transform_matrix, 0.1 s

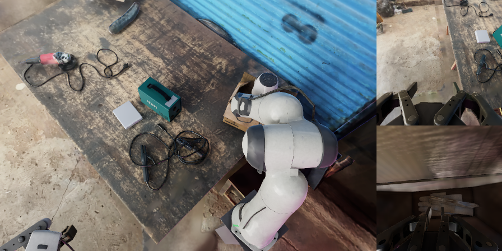R 385 -649 142, 9 -20 -98, -94 -34 -1, 26. L 348 330 401, 48 0 -88, 0 -100 0, 85. Camera 86 7 1222, 35 -27 -90, -60 -80 0
right matrix: 0.332 -0.939 0.088 0.385 -0.917 -0.343 -0.201 -0.649 0.219 -0.014 -0.976 0.142; gripper: 0.026
left matrix: 0.880 0.002 0.476 0.348 0.000 -1.000 0.005 0.330 0.476 -0.004 -0.880 0.401; gripper: 0.085

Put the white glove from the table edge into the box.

right matrix: 0.337 -0.938 0.079 0.386 -0.916 -0.346 -0.201 -0.649 0.216 -0.005 -0.976 0.140
left matrix: 0.880 0.002 0.475 0.348 0.000 -1.000 0.005 0.330 0.475 -0.005 -0.880 0.401
